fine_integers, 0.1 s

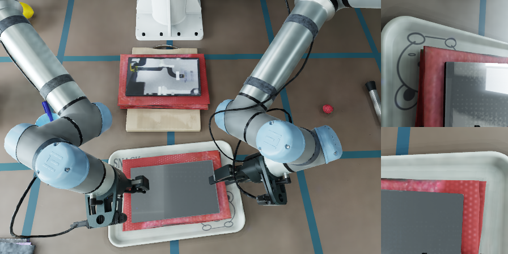R 698 -116 41, -2 26 -97, 7 -96 -26, 66. L 682 127 53, 5 -64 -77, 5 -76 64, 61. Camera 850 2 799, -41 7 -91, 6 100 5
69823,-11568,4124,-28758,-1117,201,6559,68200,12732,5293,24418,823,368,6061

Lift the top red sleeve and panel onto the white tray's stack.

69924,-12287,6015,-28757,-1118,201,4022,68094,13503,7028,24454,870,356,6000
